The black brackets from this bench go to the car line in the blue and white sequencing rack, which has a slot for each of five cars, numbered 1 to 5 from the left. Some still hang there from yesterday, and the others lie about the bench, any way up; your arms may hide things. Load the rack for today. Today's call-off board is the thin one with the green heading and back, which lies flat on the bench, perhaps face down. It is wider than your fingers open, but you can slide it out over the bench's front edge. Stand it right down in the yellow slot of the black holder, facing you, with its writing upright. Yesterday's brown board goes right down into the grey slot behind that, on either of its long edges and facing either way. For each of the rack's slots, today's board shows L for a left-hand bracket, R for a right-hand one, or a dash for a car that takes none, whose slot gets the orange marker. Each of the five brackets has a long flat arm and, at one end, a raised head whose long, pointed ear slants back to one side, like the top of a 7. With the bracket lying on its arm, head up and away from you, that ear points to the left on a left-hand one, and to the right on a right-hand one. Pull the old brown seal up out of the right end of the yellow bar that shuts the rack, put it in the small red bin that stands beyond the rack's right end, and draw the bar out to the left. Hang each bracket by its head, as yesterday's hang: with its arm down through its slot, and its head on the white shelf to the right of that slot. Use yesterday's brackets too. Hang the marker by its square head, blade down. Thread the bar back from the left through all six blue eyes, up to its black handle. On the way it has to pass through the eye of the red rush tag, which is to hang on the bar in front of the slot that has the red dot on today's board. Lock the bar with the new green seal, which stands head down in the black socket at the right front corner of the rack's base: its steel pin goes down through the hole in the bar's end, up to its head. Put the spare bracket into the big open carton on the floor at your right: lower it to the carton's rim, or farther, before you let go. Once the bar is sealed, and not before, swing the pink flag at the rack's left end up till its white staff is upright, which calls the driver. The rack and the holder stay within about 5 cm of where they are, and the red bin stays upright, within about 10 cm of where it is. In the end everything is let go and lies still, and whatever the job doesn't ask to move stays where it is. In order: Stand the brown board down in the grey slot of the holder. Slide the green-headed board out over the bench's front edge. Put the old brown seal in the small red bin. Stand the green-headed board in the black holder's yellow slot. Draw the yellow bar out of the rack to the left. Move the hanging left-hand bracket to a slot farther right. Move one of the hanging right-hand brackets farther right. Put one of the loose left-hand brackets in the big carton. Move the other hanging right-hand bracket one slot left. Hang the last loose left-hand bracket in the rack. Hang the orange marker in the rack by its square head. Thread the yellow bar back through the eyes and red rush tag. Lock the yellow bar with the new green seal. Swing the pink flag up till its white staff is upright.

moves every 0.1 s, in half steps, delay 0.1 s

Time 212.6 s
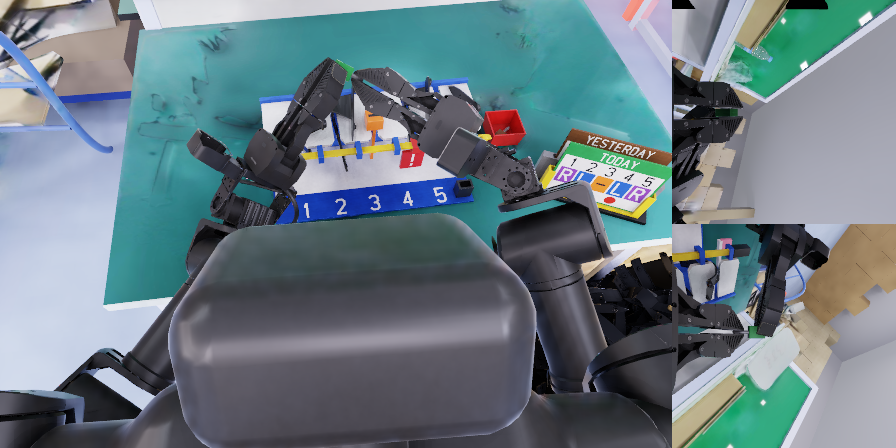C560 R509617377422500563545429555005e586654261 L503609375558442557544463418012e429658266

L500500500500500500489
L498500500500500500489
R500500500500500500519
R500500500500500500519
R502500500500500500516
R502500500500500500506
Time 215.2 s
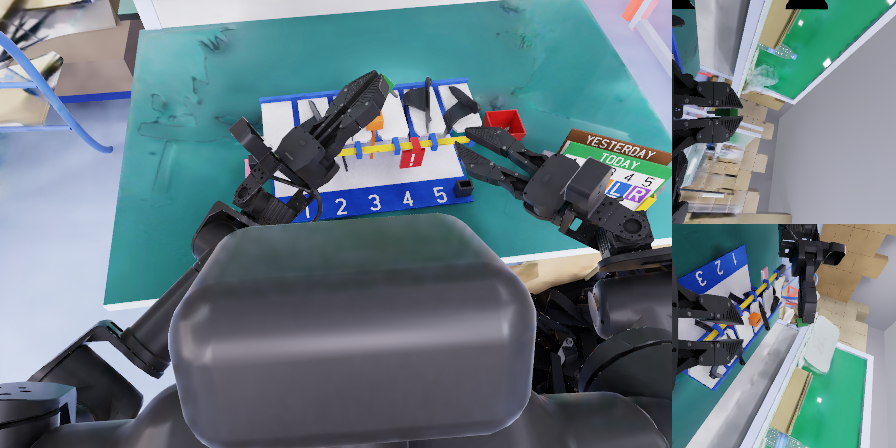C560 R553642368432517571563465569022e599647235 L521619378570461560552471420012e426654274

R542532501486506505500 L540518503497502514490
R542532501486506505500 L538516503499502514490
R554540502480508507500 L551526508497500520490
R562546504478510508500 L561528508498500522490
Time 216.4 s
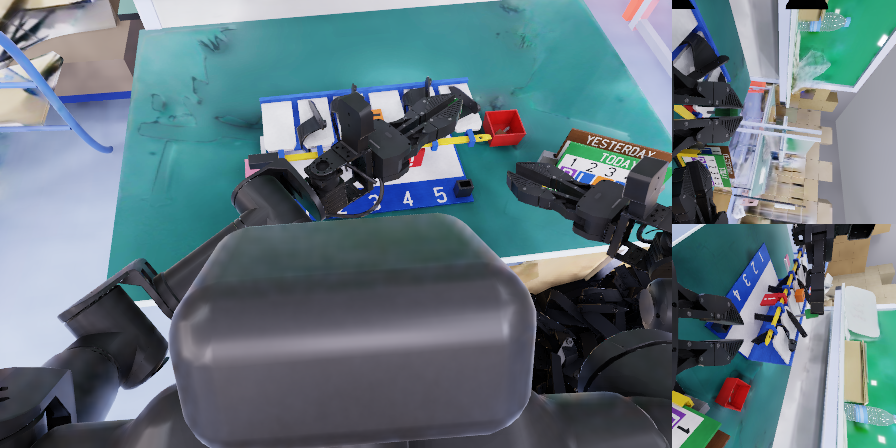C560 R580663368438534571575498566022e605643235 L553637384579499561561490421012e435646291

R508502503 L545526507499500518490
L536518505499500514490
L527516506499500512490e510474529
L522512504499500510490e504474528
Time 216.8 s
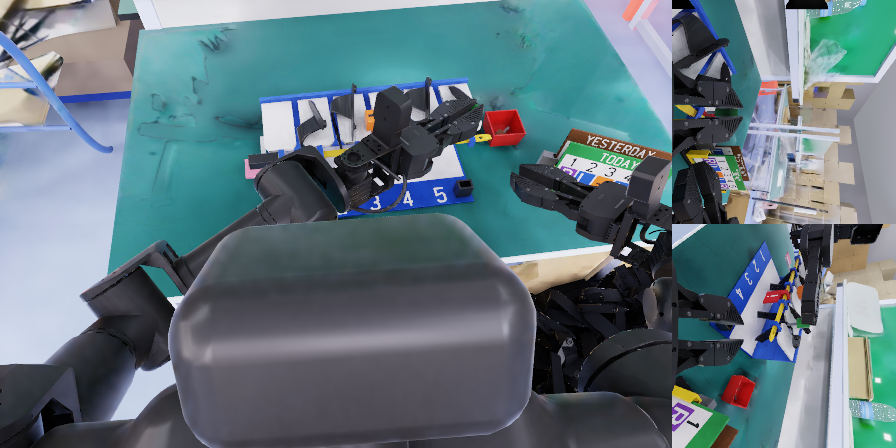C560 R581664369438535571575500566022e605642235 L562641385579509561562495421012e441643296

L516510505501500508490
L514510501500500506490
L510510501500500506490
L510506503e499480518
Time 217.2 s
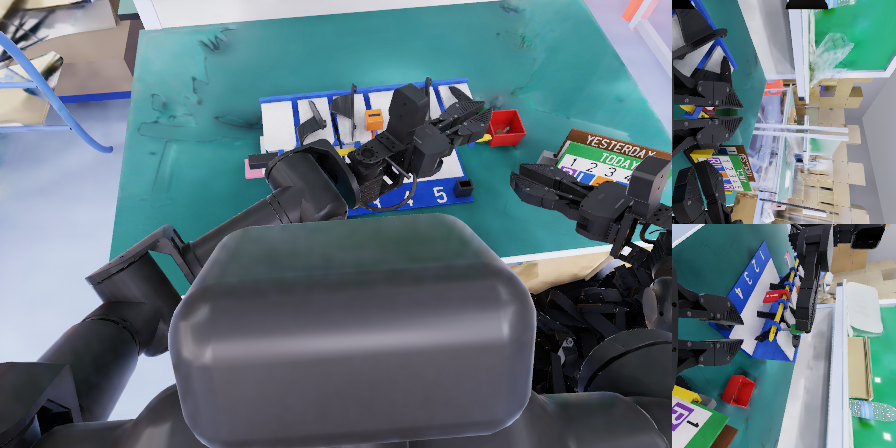C560 R581664369439535571576500566022e605643235 L566643386578514561562498421012e443640299

L508506503500500504490e499478520
L506508504500500506490
L506508504500500506490
L504504502
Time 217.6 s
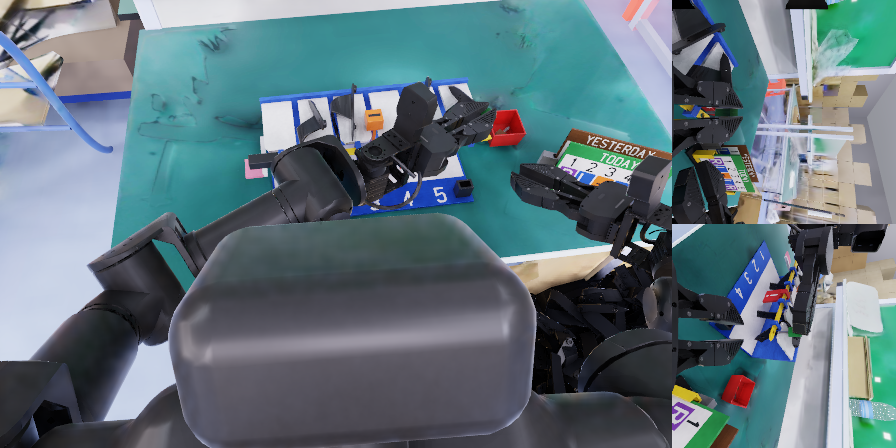C560 R581664369439535571576500565022e605643235 L568644386578516561562500421012e444637302

hold
L498504502
L498504502
hold
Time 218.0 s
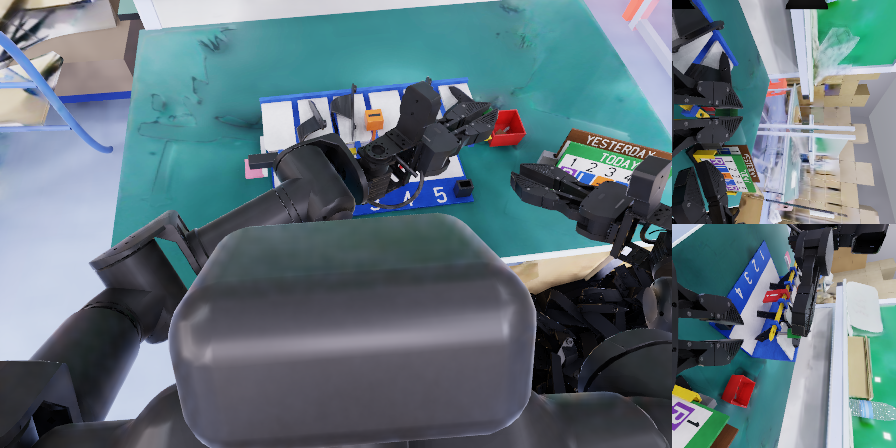C560 R581664369439535571576500565022e605643235 L569645386578517561562500421012e444636302

hold
hold
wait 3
L502502496
L503506492498502500490
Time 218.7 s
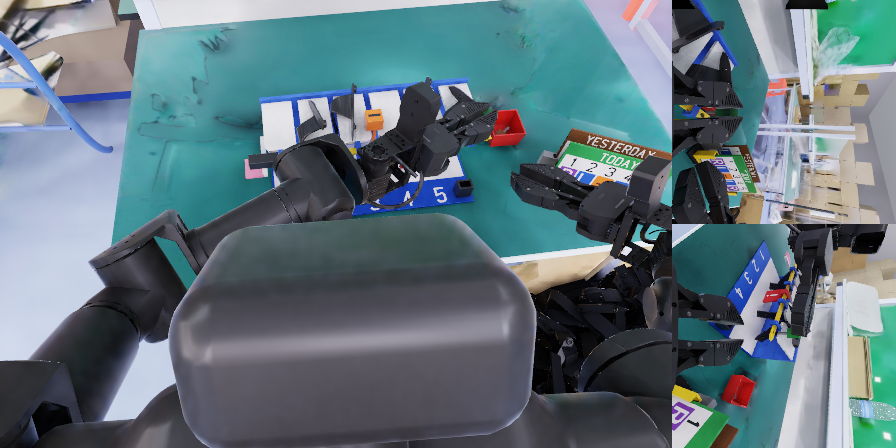C560 R581664369439535571576500565022e605643235 L569645387578517561562501421012e444636302

L505508492
L503510492
L504512494e495490508
L502512496e495488510
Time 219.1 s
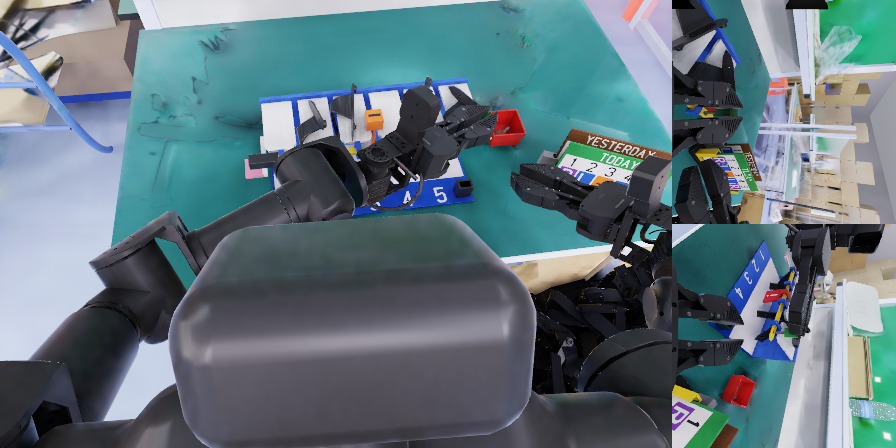C560 R581664369439535571576500565022e605643235 L569646386578517560561499421012e444636302

L500512502
L500514500
L502516498
L504512496
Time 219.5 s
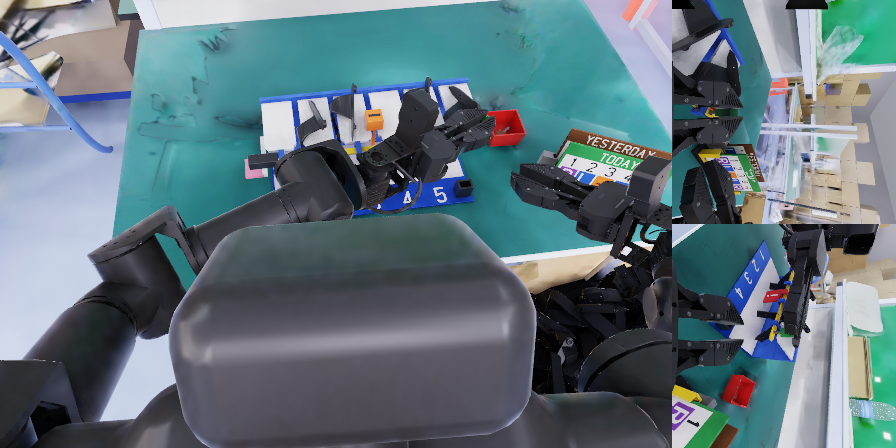C560 R581664369439535571576500565022e605643235 L569649386578517560561500421012e443635303

L504512496
L504512496
L504518496e500494504
L504516496e500492506
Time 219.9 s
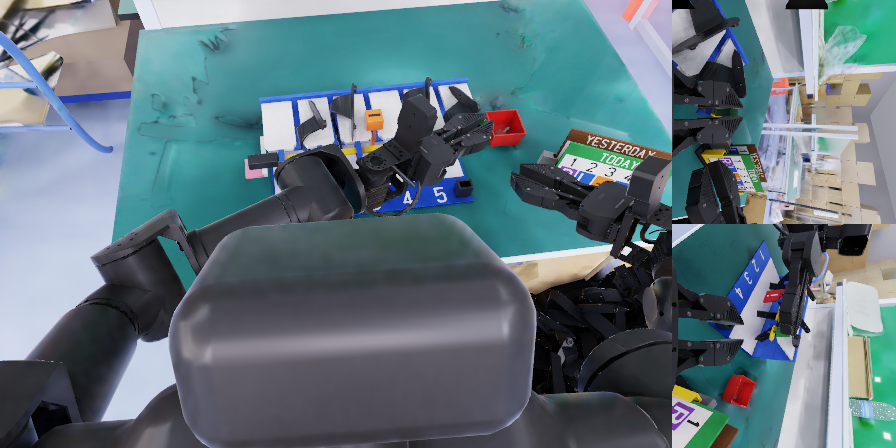C560 R581664369439535571576500565022e605643235 L569651386578517560561500421012e444636303

L502508498
hold
hold
hold
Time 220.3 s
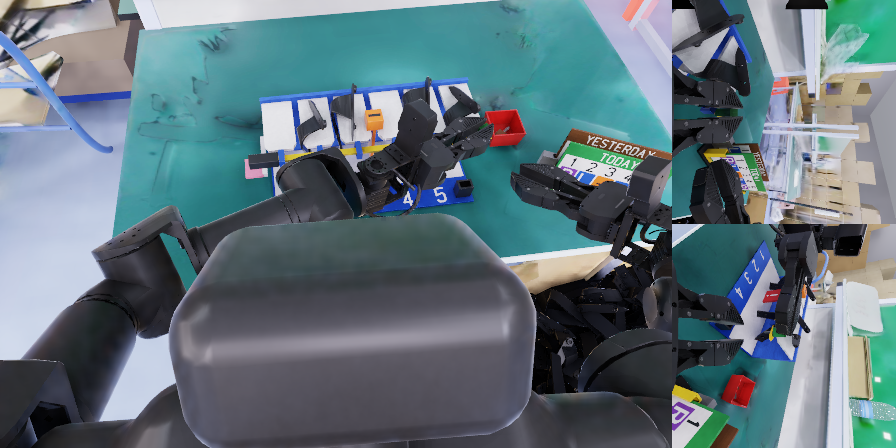C560 R581664369439535571576500565022e605643235 L569652385578517560561500421012e444635304

L500500500500500502514
L500500500500500502514
L500500498500500500512
L500500498500502500505
L481496483
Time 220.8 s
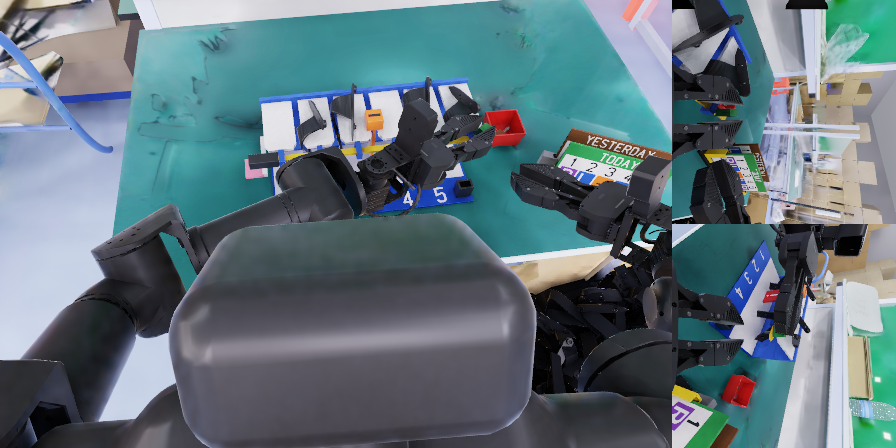C560 R581664369439535571576500565022e605643235 L569653385578518560561500421024e443635303

L462492471
L451488461500498500500
L451486453498498500500
L468488466e453496493
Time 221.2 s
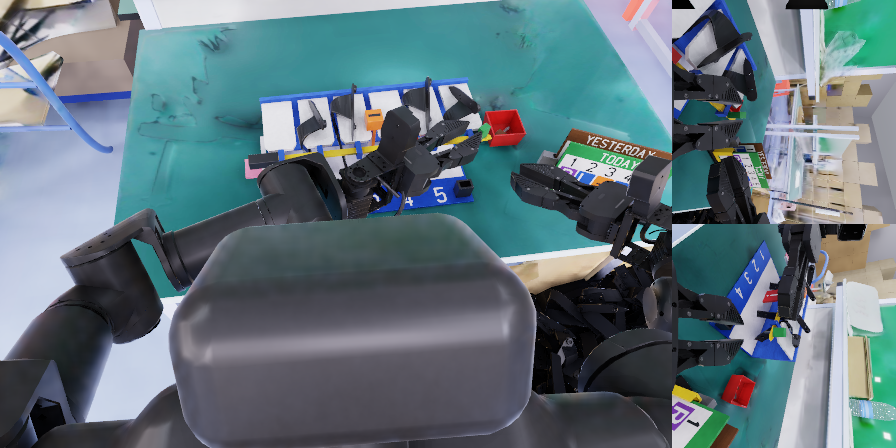C560 R581664369439535571576500565022e605643235 L561651380577519561562500421024e434636302

L464484472500488506500
L450480467501476512500
L468480468499486508500
L468480470499484508500
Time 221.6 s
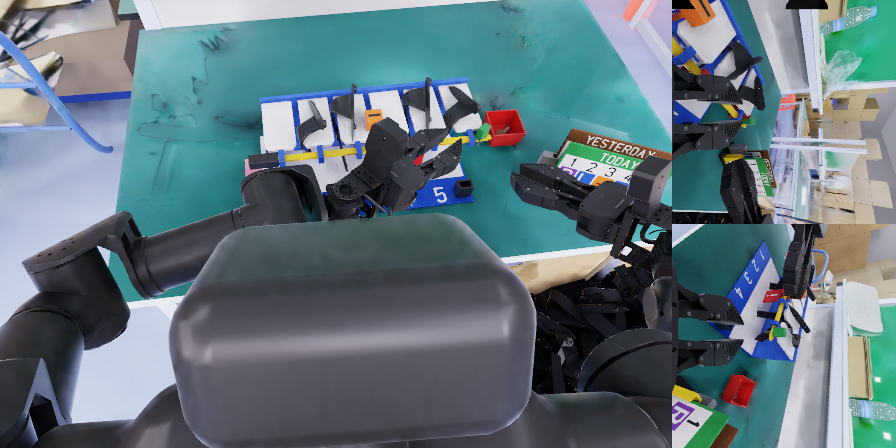C560 R581664369439535571576500565022e605643235 L551649375569523569570503429024e424635300

L448478474499472512500
L445474464499470514500
L445474464499470514500
L445474464497470512500e509520485
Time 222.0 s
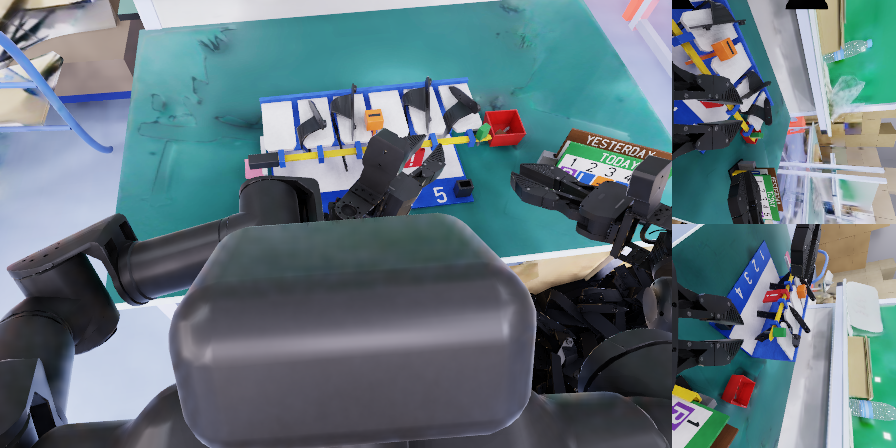C560 R581664369439535571576500565022e605643235 L540646369550531581583510445024e422635298

L443478466495472510500e515524483
L466482476496482504500
L461488481496484502500
L444494474490480503500
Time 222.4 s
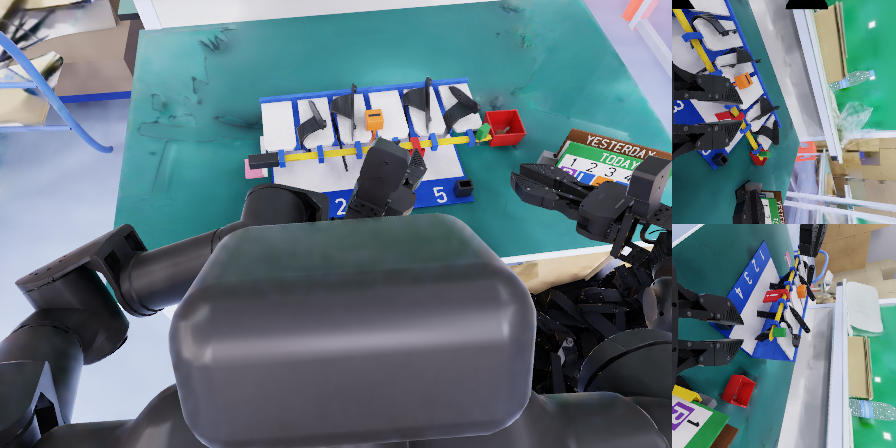C560 R581664369439535571576500565022e605643235 L529643364532536588591515461024e423639296

L442494474490480503500
L440494476490482499500
L436500476488482495500e489530461
L432502477488482495500e506552437
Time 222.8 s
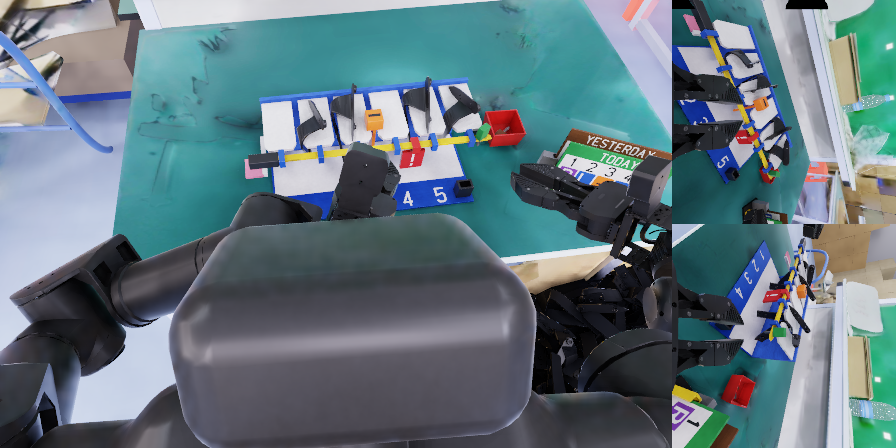C560 R582664369439535571576500565022e605643235 L516643359519544588595513473024e422642292

L461502485492490497500
L459504487489490493500
L441506482485488491500e613590368
L426514479483482489500e664582348
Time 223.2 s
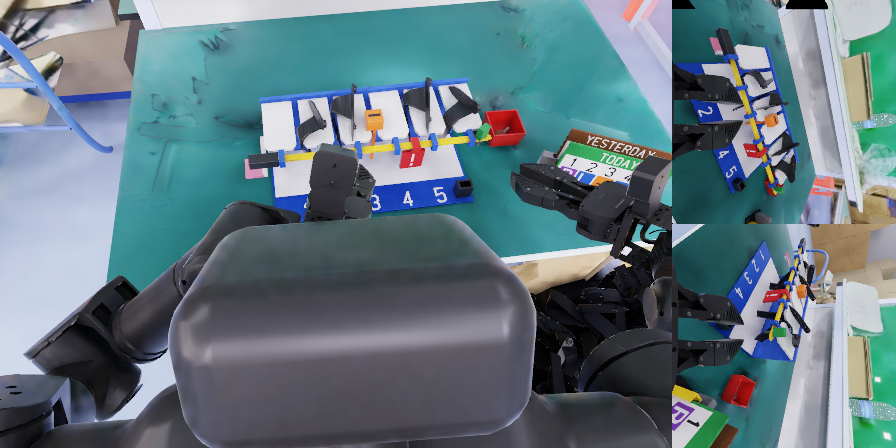C560 R582664369439535571576500565022e605643235 L507643355514549586597510479024e428652279

L443516488487484491500
L445524492489490491500
L439524494493494492500
L427528495493492492500
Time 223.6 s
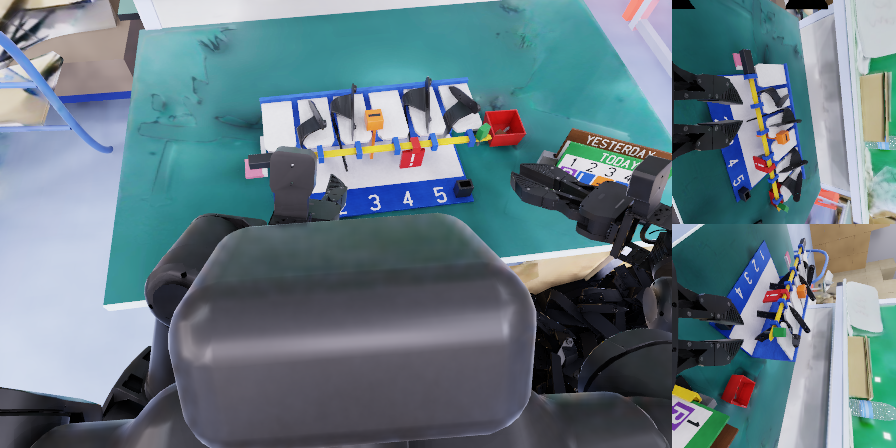C560 R582664369439535571576500565022e605643235 L495646352510555583599502486024e442661260

L456518495496494496500e427494489
L460524505502498496500e402488479
L457538511506504496500
L442548508506502496500
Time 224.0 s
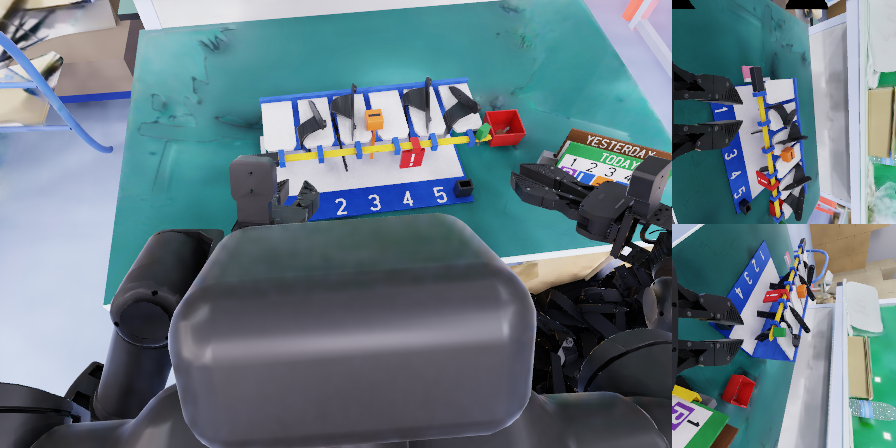C560 R582664369439535571576500565022e605643235 L486652353511555582599497488024e427660255

L464530503
L472536508508506499500
L471546522516510497500
L463568519512512499500
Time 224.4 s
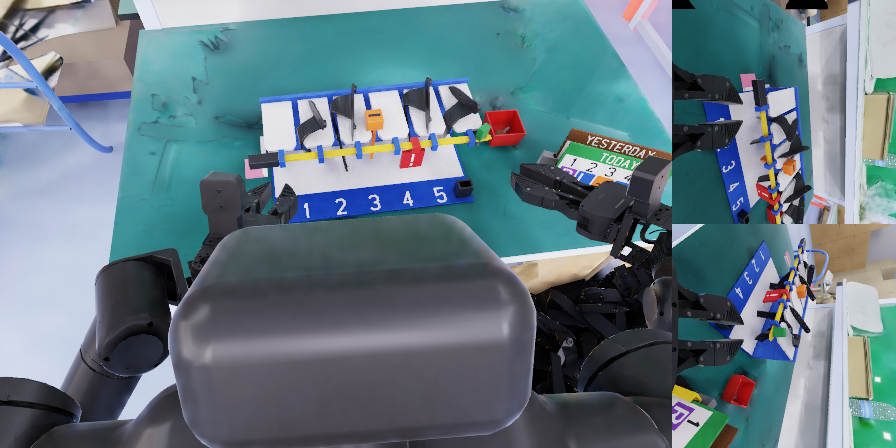C560 R582664369439535571576500565022e605643235 L478658356516549586599495485024e412655244

L478548508504508500500
L477548514508506501500
L476550526518512499500
L469576522516514499500
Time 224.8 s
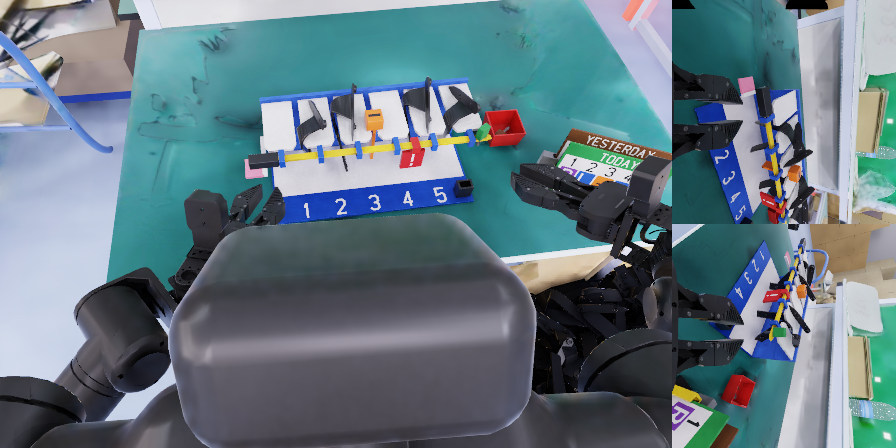C560 R582664369439535571576500565022e605643235 L473666360523539589597496477024e402649237

L479552514508506499500
L479548514506504502500
L483536519512508499500
L479548518508508499500
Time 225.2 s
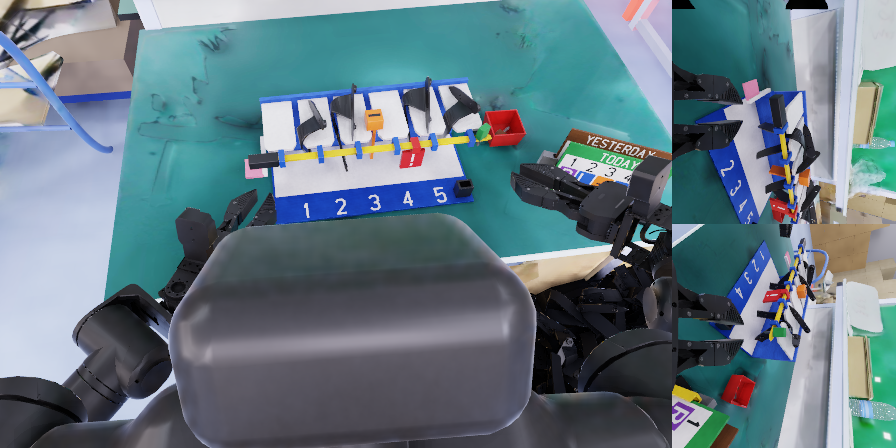C560 R582664369439535571576500565022e605643235 L469677365530530591595498469024e400648235

L483536515508506499500
L485528513508504501500
L491524511506504500500
L493518509
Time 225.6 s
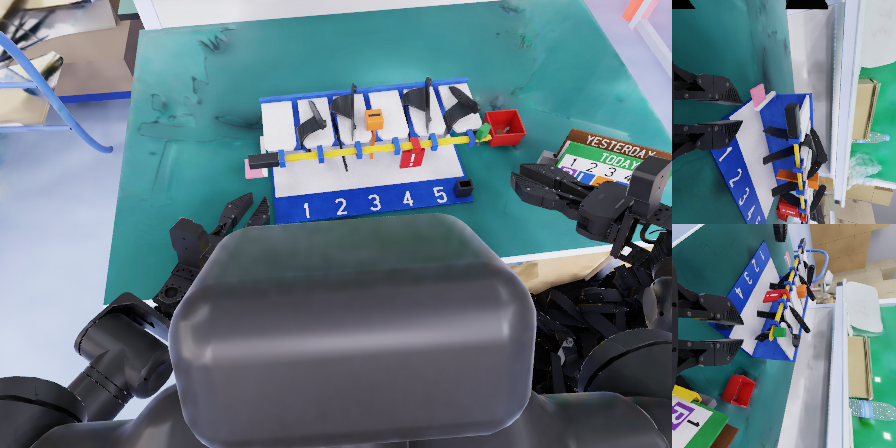C560 R582664369439535571576500565022e605643235 L466682367533525591594499466024e401648235

L493514509504502500500
L495512508506504500500
L492516507
L492514507502502502500
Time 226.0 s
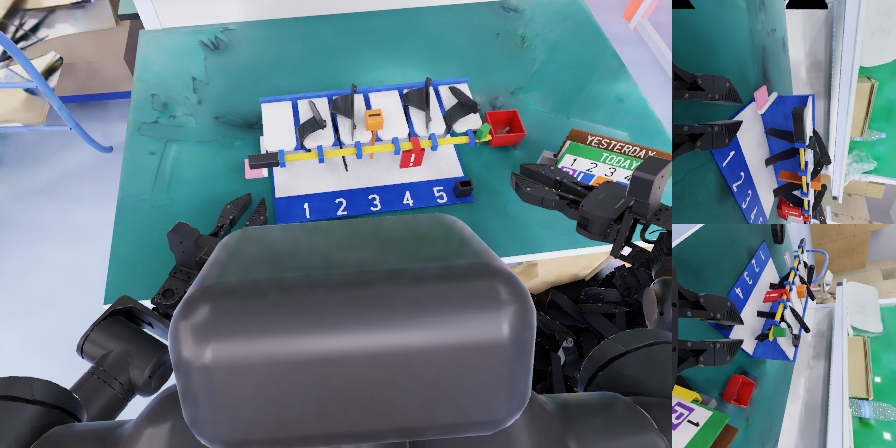C560 R582664369439535571576500565022e605643235 L465685368535522591593499464024e403649236

L498508506
L500506502
hold
hold
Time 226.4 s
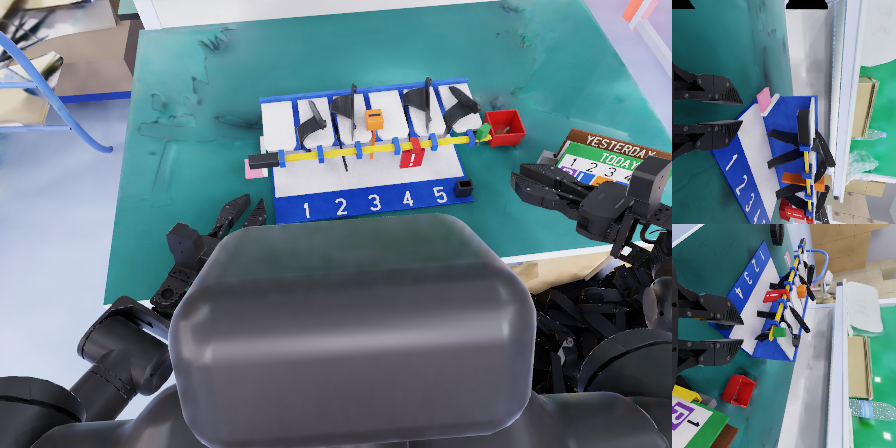C560 R582664369439535571576500565022e605643235 L464686369536521591593500463024e403650237

hold
L500502522502502500476
L497502544502502500476
L492498561500500500484
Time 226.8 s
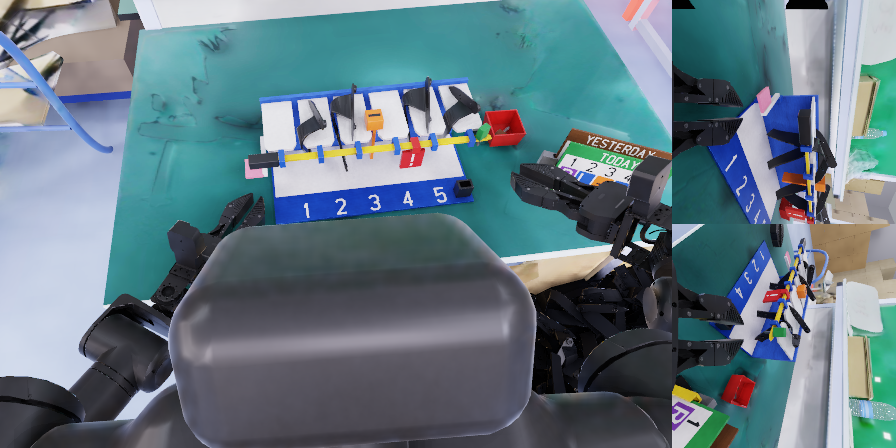C560 R582664369439535571576500565022e605643235 L464687372537521591593500462009e404651239

L492500563
L494488557
L493478549
L496460530
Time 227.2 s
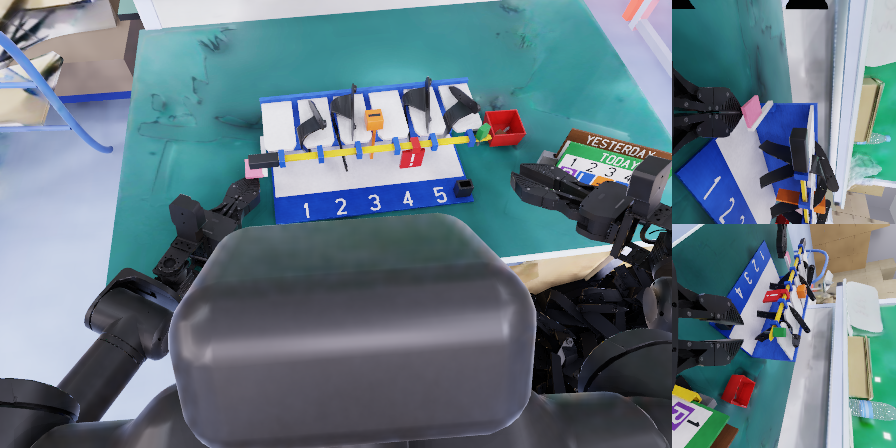C560 R582664369439535571576500565022e605643235 L463686383537521590593500462000e406652247

L497450516
L497440516
L496442524
L494446534e501500520
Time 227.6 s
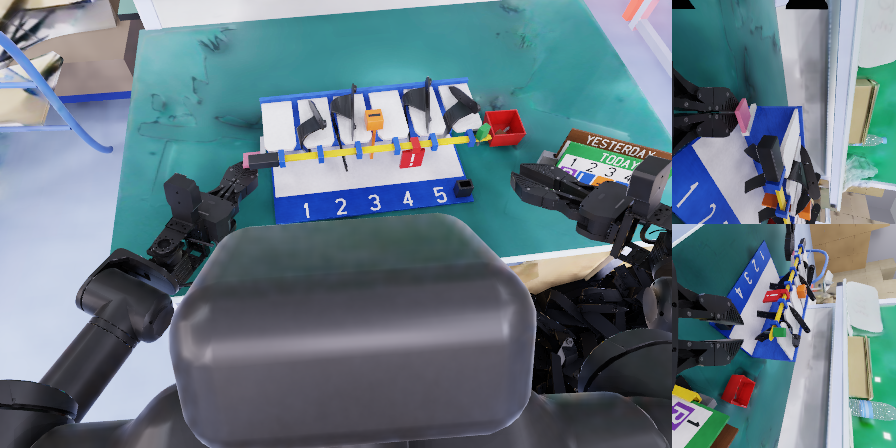C560 R582664369439535571576500565022e605643235 L463678387537522590593500462000e405651251

L491452541e508502526
L493462537
L494474530
L496488524
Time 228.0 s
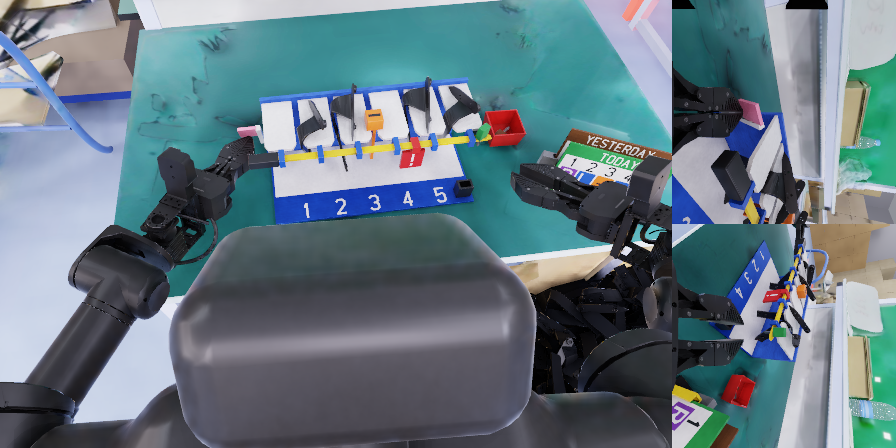C560 R582664369439535571576500565022e605643235 L462670393537521590593500462000e405651255

L495490520
L497494510
L497496510
L497496514
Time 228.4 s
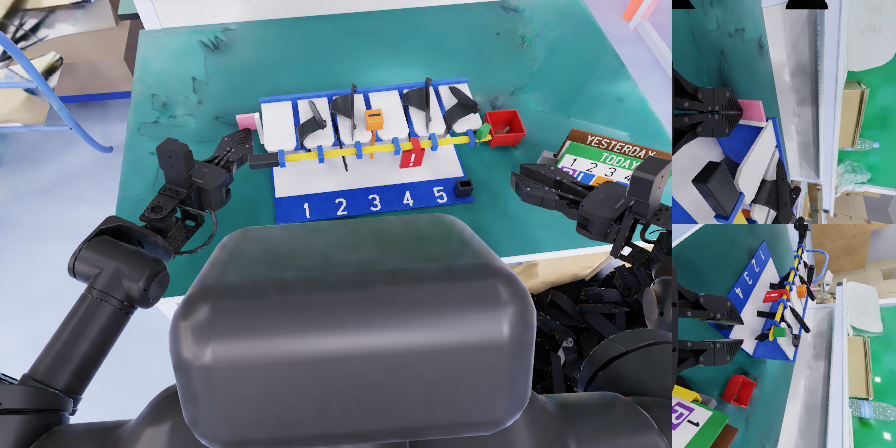C560 R582664369439535571576500565022e605643235 L461669396537521591593500462000e406651258

L497496516
L497496516
L499498510
L500498504
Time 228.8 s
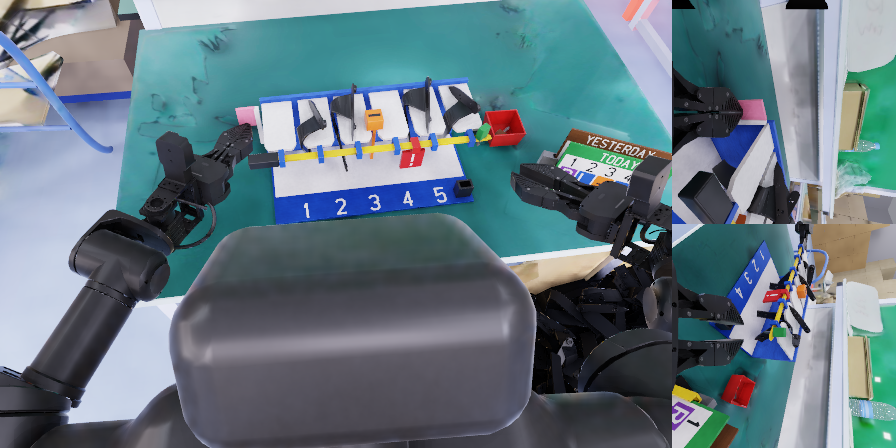C560 R582664369439535571576500565022e605643235 L461669399537521591593500462000e406651260

hold
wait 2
L491494481500500500525
L481488459500500500525
L477490452500500500521
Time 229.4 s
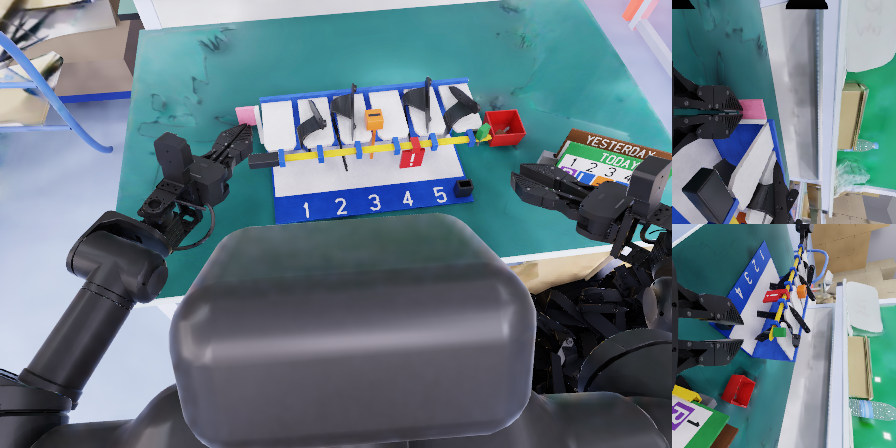C560 R582664369439535571576500565022e605643235 L460668397537521590593500462011e405650258

L483490459500500500508
L488492467
L490492475
L493494484
